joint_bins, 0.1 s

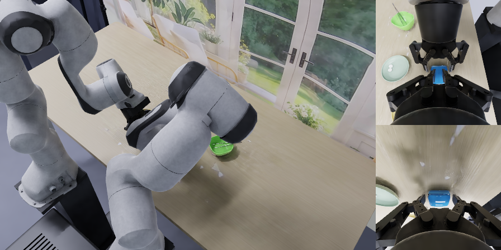R joints -36 36 52 -161 -11 190 65, 320 37 21, 0 51 -86, -100 0 0, 75. L joints -34 1 15 -161 -77 151 98, 320 62 65, 0 -50 -87, -100 0 0, 20. Camera -221 -588 1122, 50 40 -77, 62 -78 0

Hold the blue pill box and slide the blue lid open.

128 128 128 128 128 129 129 103 128 131 128 129 124 128 132 60
